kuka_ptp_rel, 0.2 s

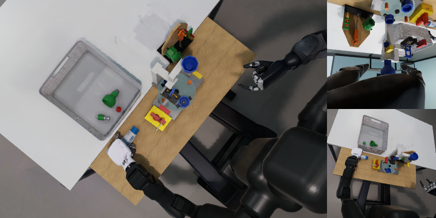R joints -62 -105 50 -49 -57 -13 -22, 271 -199 336, 73 25 -63, -32 95 0, 56, tips -31 88 162, -35 160 176, -32 94 110, -52 98 108, -68 101 103. L joints -27 21 5 -8 59 8 -62, 484 230 43, 1 -35 -94, 100 -3 2, 56, tips -7 103 161, -6 180 165, 9 105 109, 27 109 111, 48 115 108. Camera 356 140 1351, 6 -8 -99, -81 -59 0

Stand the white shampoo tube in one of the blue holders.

R: GRIP(61.0)
L: PTP_REL {A1 0.99, A2 -0.96, A3 -0.81, A4 2.34, A5 0.80, A6 -1.01, A7 2.71}
L: GRIP(61.3)
